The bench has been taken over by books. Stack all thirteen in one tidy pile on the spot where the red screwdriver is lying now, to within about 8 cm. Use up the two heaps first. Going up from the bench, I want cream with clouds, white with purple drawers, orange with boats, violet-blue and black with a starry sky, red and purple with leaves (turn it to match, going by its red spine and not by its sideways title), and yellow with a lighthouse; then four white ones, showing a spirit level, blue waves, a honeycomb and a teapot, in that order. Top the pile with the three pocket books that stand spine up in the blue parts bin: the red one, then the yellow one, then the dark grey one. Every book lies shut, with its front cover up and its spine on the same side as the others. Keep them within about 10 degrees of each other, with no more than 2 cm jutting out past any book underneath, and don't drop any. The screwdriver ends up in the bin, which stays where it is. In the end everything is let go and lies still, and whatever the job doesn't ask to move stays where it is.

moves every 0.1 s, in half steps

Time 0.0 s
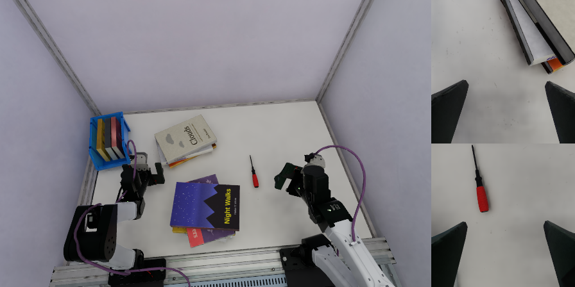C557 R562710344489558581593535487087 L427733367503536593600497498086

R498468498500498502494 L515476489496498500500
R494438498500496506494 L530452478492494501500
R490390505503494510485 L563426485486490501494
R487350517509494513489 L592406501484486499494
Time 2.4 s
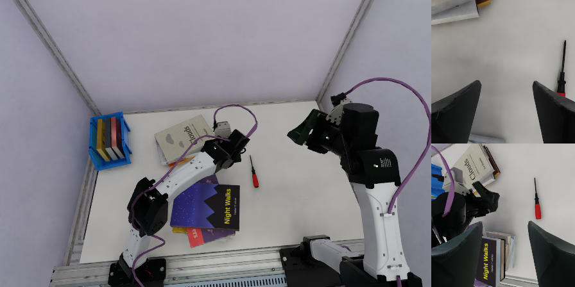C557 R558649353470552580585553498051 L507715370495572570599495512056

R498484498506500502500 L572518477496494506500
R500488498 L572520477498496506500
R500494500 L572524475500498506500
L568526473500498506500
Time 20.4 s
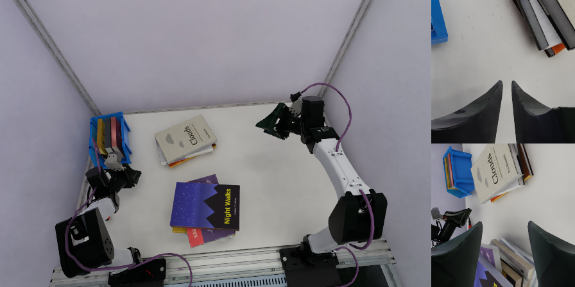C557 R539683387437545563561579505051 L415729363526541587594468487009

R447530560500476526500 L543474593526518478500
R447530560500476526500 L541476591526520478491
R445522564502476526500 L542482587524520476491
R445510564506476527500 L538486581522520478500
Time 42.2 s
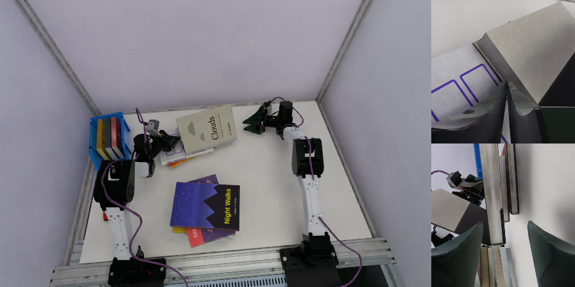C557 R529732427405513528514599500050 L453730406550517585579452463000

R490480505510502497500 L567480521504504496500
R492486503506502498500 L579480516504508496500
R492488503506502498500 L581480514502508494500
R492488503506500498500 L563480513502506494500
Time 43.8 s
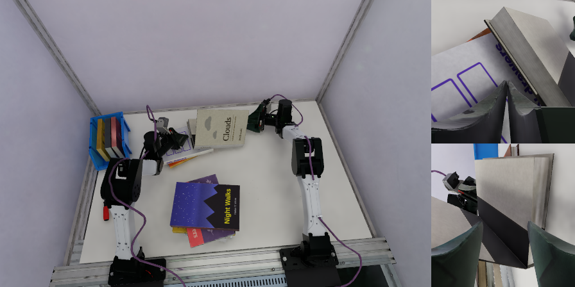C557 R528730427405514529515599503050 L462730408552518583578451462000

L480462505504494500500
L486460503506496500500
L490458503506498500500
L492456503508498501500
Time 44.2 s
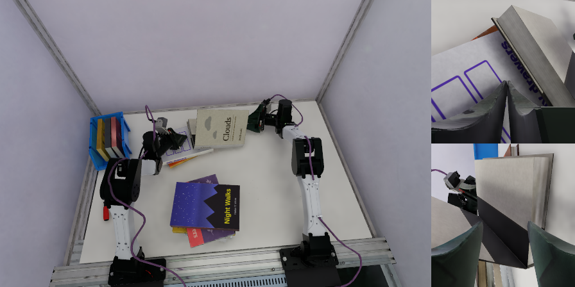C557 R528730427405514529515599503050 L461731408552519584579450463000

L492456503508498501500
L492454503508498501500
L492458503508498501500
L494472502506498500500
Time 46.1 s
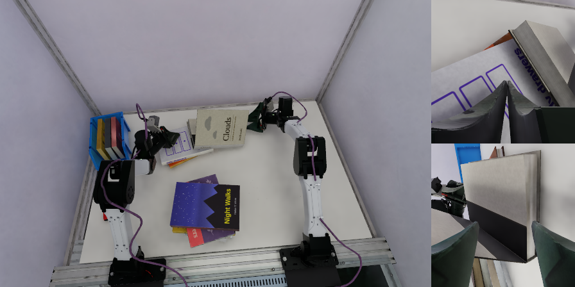C557 R530729427411530533532595500060 L451727408547519586581452467000

R496506498492508473500 L485482485
R476518496491504485500 L509472487502508500500
R466522500491502491500 L519470485504510498500
R452514500492500495500 L519468487504508498500
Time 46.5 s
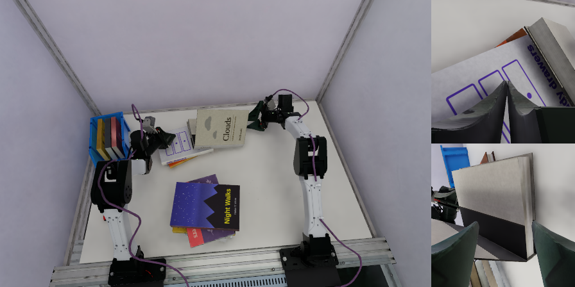C557 R530729428415538536540592498060 L448728408546521586582452468000

R444510502494498498500 L519468487506508498500
R456508501494498500500 L517470491504506498500
R462512497492498501500 L515480493504506498500
R470504494493496512478 L508494497
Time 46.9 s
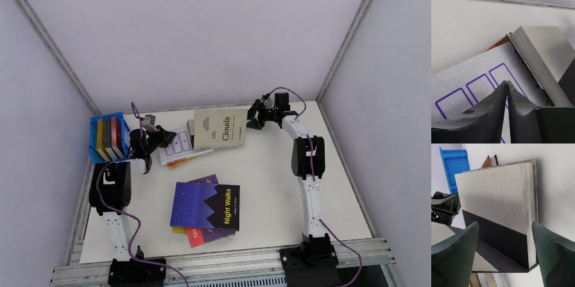C557 R527727429415539537541591498058 L450723407549518586581453464000

R476492492495496520478 L504506498
R481478491496496528461 L500508500
R483466487496492534476 L498508500
R487442489499492536468 L498508500
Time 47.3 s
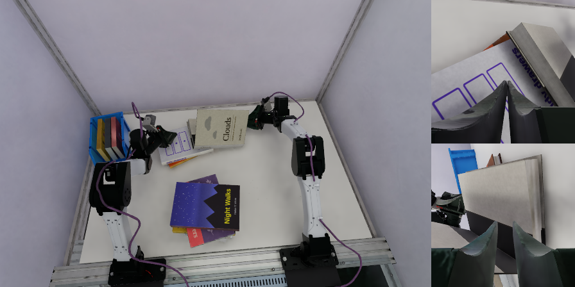C557 R526729428412532536532595494013 L450723407549518585580452464000

R492422495505492536484 L498508500
R498434498506494529492 L498506502
R498448498507494519500 L498506502
R498452498503494512500 L498504502
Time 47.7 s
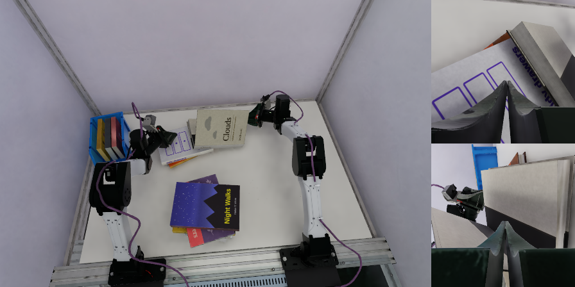C557 R525722428409521536521598498000 L450723406549518585580452464000

R498448494501496508500 L498504502
R498442494500496506500 L498504502
R498440494500496504500 L498504502
R496444494500496504500 L498504502
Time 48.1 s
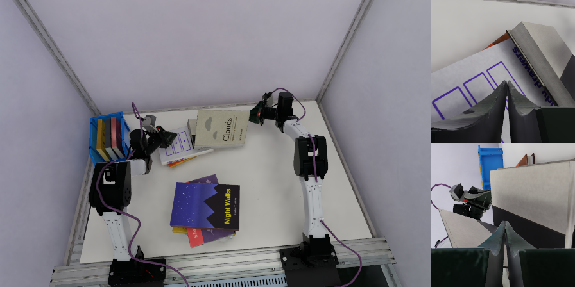C557 R526717428409519537520598499000 L450723406549518585580452464000

R494458494498494504500 L498504502
R492462493498494504500 L498504502
R492460493498494504500 L498504502
R492456493498494504500 L498504502
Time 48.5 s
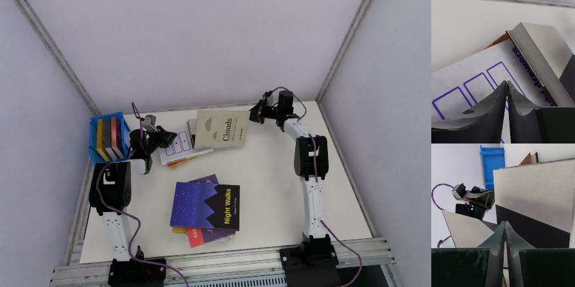C557 R526716428409520537520598498000 L450724406549518585580452464000

R492450493500494504500
R492446495500494504500
R492450495502494504500
R492456495500494504500
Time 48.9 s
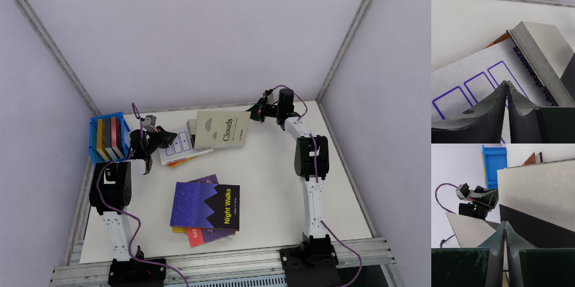C557 R526713428409519537520598498000 L450724406549519585580452464000

R492464493500496504500
R492468493500496504500
R492470493500496504500
R492474493500494504500
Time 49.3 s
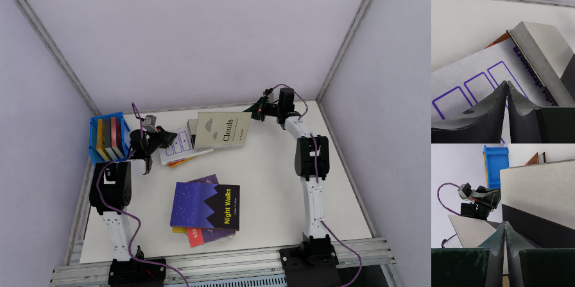C557 R526711428409519537520598498000 L450724406549518585580452464000

R492478495
R494484496
R494492498
R496504498
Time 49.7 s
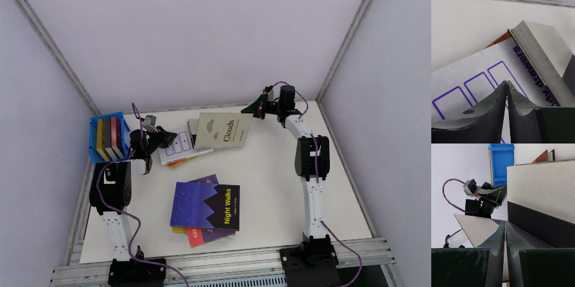C557 R526707428408517535518598499000 L450724406549518585580452464000

R496508500
R498508500
R498508500
R498508500
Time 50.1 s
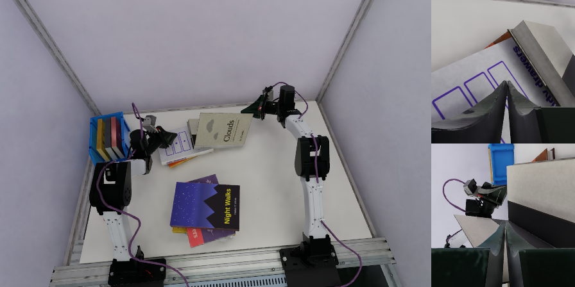C557 R526708427408517534518598498000 L450724406549518585580452464000

R498506502
R500506502
R500506502
R502506502
R502506502
R502506502500502500540
R500506502500502500540
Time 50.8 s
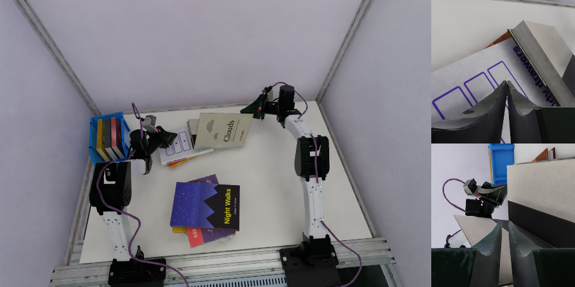C557 R525708427408517534518598498023 L450724406549518585580452464000

R502506502500502500540
R502506502500502500521
R502506502500502500518
R502506502500502500509
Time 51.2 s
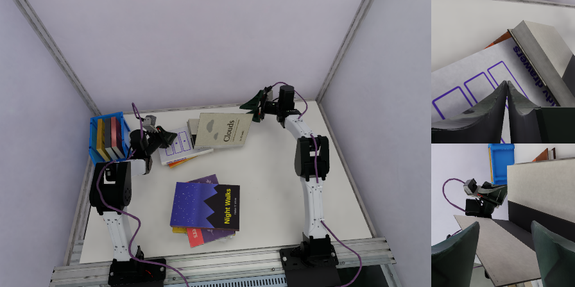C557 R525707427408517534518598499059 L450724406549518585580452464000

R502506502
R502508502
R502508500
R502506500
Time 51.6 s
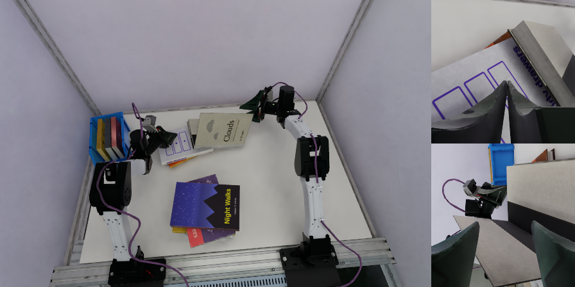C557 R525708427408517535518598499059 L450724406549518585580452464000

hold
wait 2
R512490495
R525484492
R525484492
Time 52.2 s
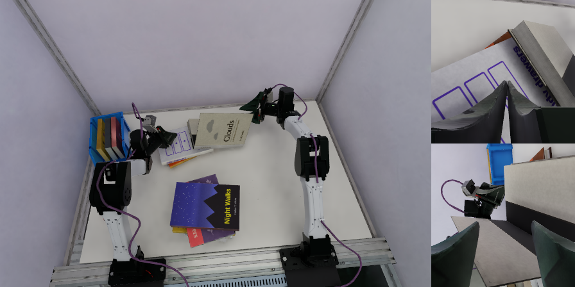C557 R525710427408518535518598497059 L450724406549518585580452464000

R529472488
R533462486
R535460483
R527464484
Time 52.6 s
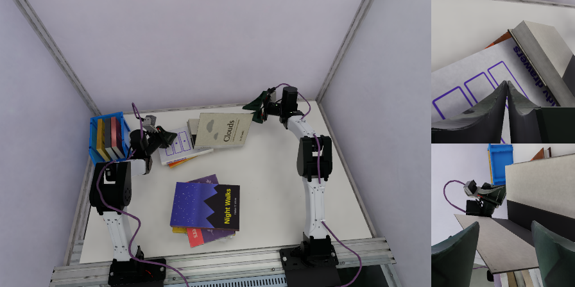C557 R529708427409518536518598497059 L450724406549518585580452464000

R521470482502494498500
R517478481500494498500
R521478482
R521472482502494500500
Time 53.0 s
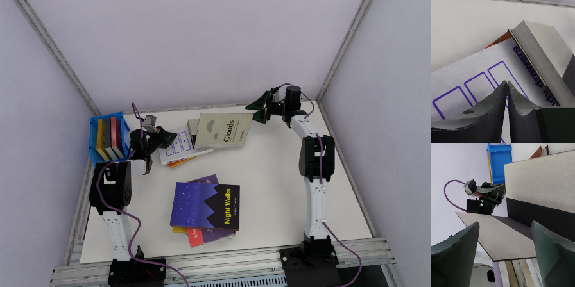C557 R531707426409519536519598495059 L450724406549518585580452464000

R521466482504494500500
R517466483504494502500
R515470485504494502500
R511478485504494502500
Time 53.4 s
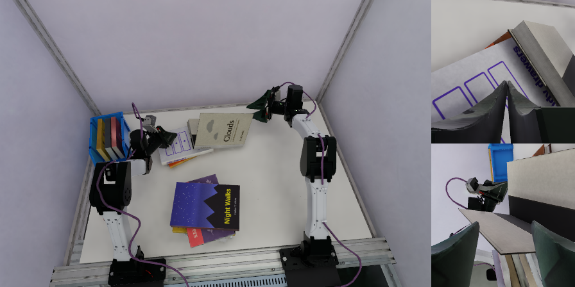C557 R533705425409519536519598497059 L450724406549518585580452464000

R507482486
R507482486
R507480488
R505480488
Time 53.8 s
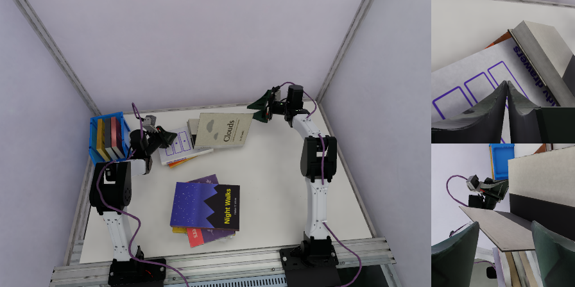C557 R533704424408518535518598498059 L450724406549518585580452464000

R505486492
R504494494
R502504498
R500508500
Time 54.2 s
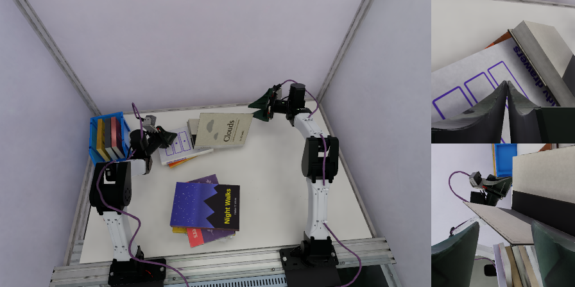C557 R534702424407517534518598500059 L450724406549518585580452464000

R500510500
R500508502
R500508502
R500504502
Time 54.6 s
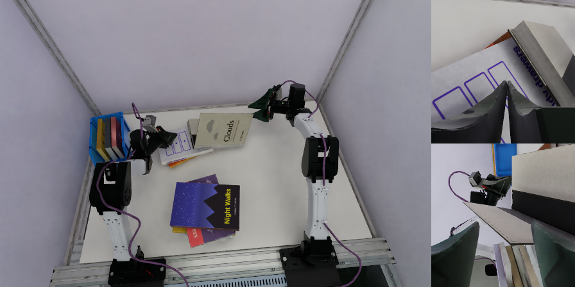C557 R534702423407517534518598499059 L450724406549518585580452464000

R498504502
R500504502
R500504502
R502504502
R515518491500514502500
R528532480500526506500
R538548471502534506493
R543534483514538505493
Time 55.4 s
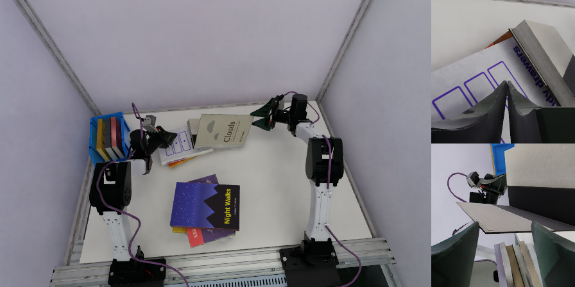C557 R536708416409516539515599494057 L450724406549518585580452464000

R536542497514534501493
R534574500508534499500
R532598500500536498500
R530616496494536498500
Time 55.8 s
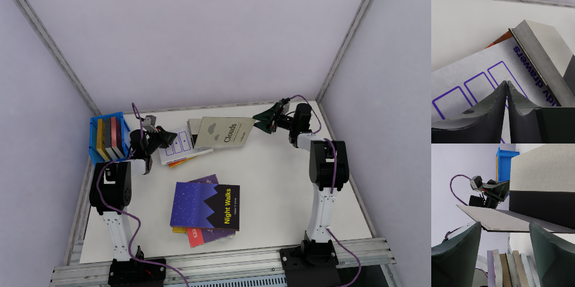C557 R538706413413507550512599507054 L450724406549518585580452464000

R528618500486530497500
R520630501478526496500
R512640499472524496500
R508648495468522498500
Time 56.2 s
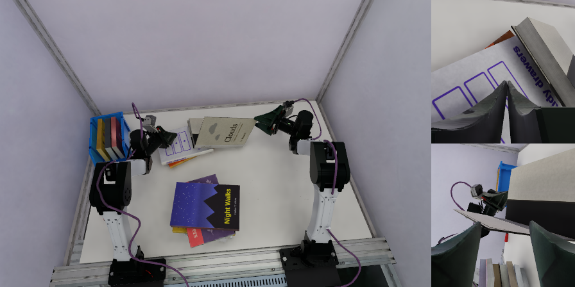C557 R540706412418501558512598516054 L450724406549518585580452464000

R506648494464518497500
R506646494460514495500
R506646494456510495500
R505646492454508495500
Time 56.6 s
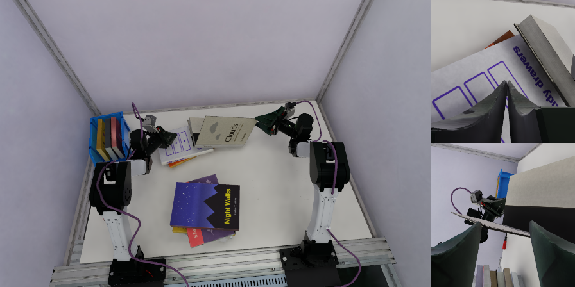C557 R541706413421499561512598518054 L450724406549518585580452464000

R505646492454506495500
R503646490454506495500
R503644490454506495500
R503644490454506495500
R503646490454506495500
R503644490454504495500
R503644490454504495500
R503644490454504495500
R503644490454504495500
R500500500500500500500
hold
R500506500
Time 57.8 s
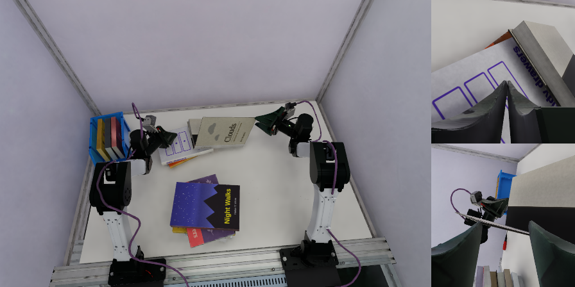C557 R541706413421499562512598517053 L450724406549518585580452464000

R502508502
R502506502
R502506502
R500506502
R502506502
R502506502
R512502495 L495492490
R521496485 L488484477
R528492478 L484480469
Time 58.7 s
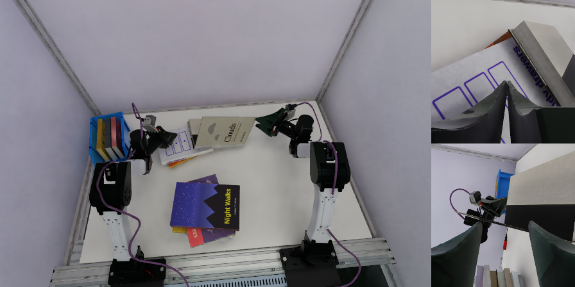C557 R542709412422501562512598514053 L450724406549519585580452464000

R526482476 L483476461
R522464480508498499500 L485468461
R511460487510498499500 L492470467
R507464488510498499500 L498476470
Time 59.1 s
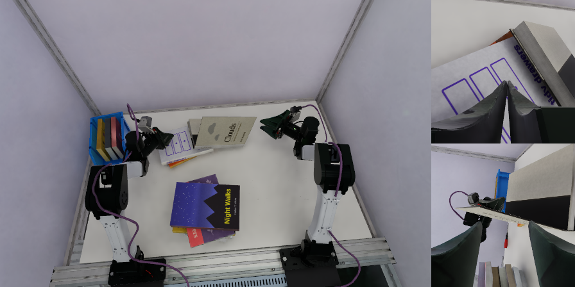C557 R547708410422501563512598513053 L447721404547518586581452465000

R507472488508498499500 L498486468
R509476485506496498500 L496488466
R511474485506496498500 L495486464
R511470485506498500500 L495482464
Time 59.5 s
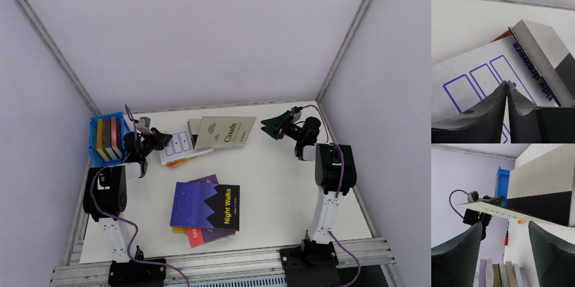C557 R548707408422502562512598513053 L446720402548518586581452465000

R509472489508498501500 L498486468
R505474492508498501500 L502490472
R500476496508498501500 L504496476496504502500
R498476496508498501500 L504498476496504502500
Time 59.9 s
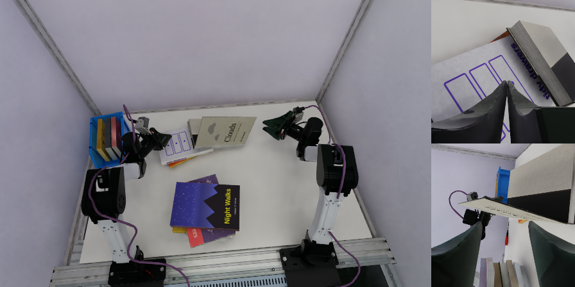C557 R549707407422502563512598513053 L445719401548517586581452465000

R498476496508498501500 L504498476496504502500
R498476496508498501500 L504496478
R500476498508498501500 L503496482
R500478498506500500500 L503498490
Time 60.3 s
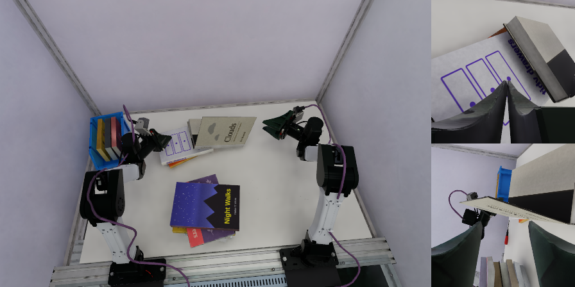C557 R549705407421501562512598515053 L446718399549518585580452464000

R500484500 L500502494
R500492500 L500506496
L500504498
R500504502
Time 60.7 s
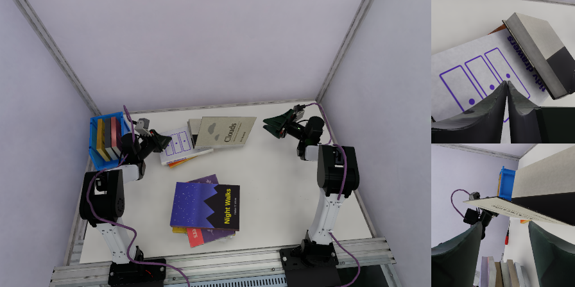C557 R549703407421499562512598517053 L446719398549519585580452464000

R500506502
R500506502
R502504502
R502504502
R502504502
R500504502
R500504500
R500504500
R494532500494502500500
R488560499488504499500
R480586503482506499500
R475602506478508498500
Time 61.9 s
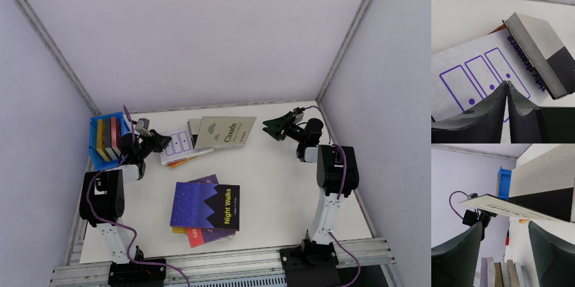C557 R548708406422502563512599512053 L446719398549519585580452464000

R469608510478508498500
R475586506484508497500
R479570507490508497500
R483560507492506495500
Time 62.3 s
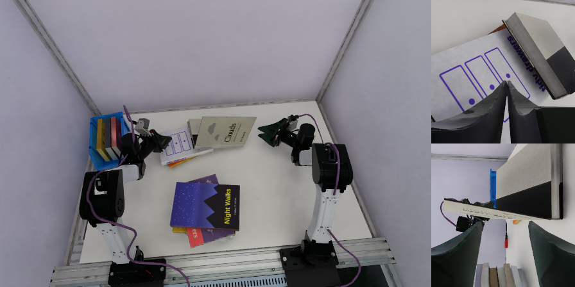C557 R545718407424508565512599502053 L446719398549519585580452464000

R483558507494506496500
R482558505494504496500
R482552505494502496500
R484548503496502496500
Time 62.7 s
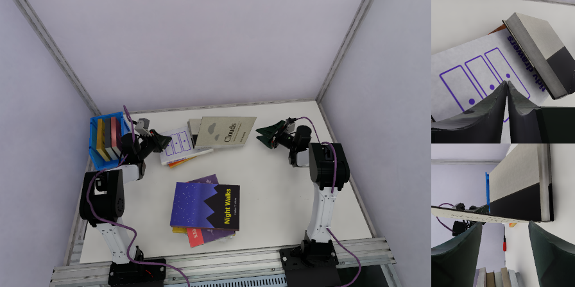C557 R544723408426510566513599499053 L446719398549519585580452464000

R486544503
R486542503498502496500
R486542501498502496500
R486538501
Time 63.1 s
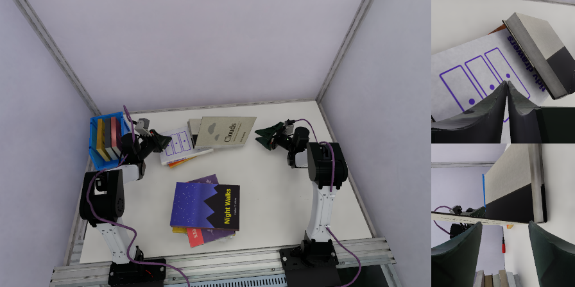C557 R543726408427512567513599497053 L446719398549519585580452464000

R486532501
R488528499
R490526499
R490524499
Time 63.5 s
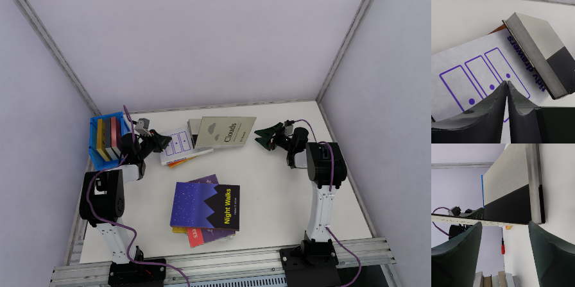C557 R543727408427512567513599496053 L446719398549519585580452464000

R490524499
R490520497
R494512500
hold
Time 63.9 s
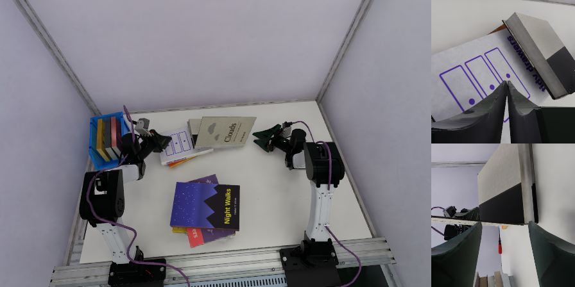C557 R541730408427513567514599496053 L446719398549519585580452464000

hold
hold
hold
hold
R503478482497504488491 L510502507489504491514
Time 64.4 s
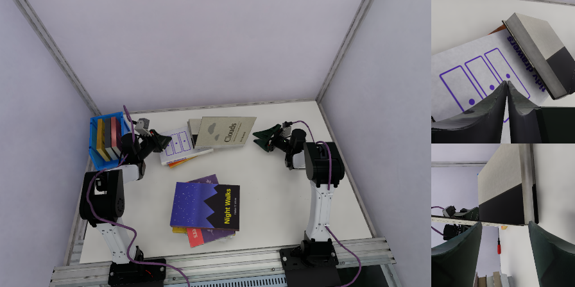C557 R541730408427513567515599497051 L446718398549519585580452464000

R505458464498510478491 L523504514477508482510
R494436449496514468481 L529504516468510476521
R480406448501514462487 L531510516460512471511
R477418462502510468491 L528532506460512475509
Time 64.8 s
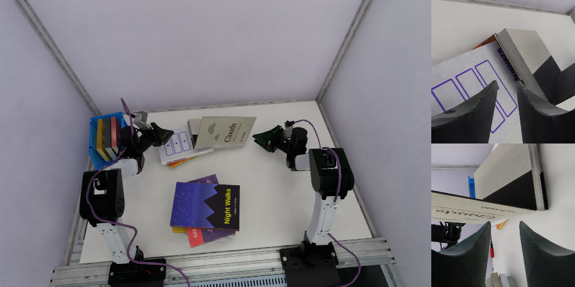C557 R539720401433522571528596497032 L448712402552519583575443466021

R471444460494512466486 L530552498452514474513
R469474458483516463486 L530554496448514472512
R475496460478516468490 L528544498456512477509
R462486467483518465490 L530538500456514475511
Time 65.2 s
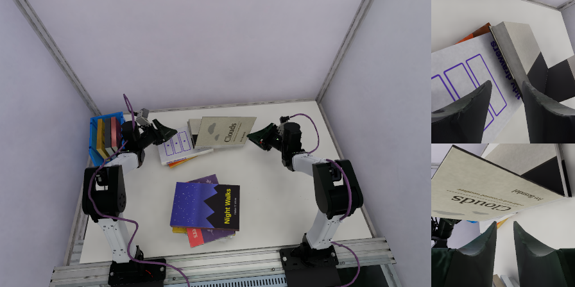C557 R532713396440532573542591495017 L450714403557526578567431473035

R455480479485520461490 L534538500452514472510
R442484496485522455490 L538540503446516470515
R433472511489520453500 L540542501442516468509
R445468516491520453495 L542544497438518467510
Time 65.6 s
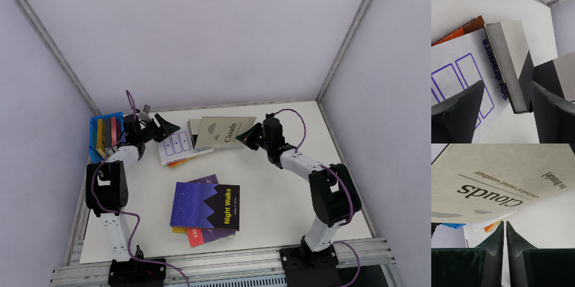C557 R518709395450545574558581490001 L453714406564530571557420483051

R457478515489520453500 L544546495438518465505
R482506527487518465500 L549548494436516467505
R499526538484514475500 L553550492436516469500
R510536549485512483500 L545546487450514476500
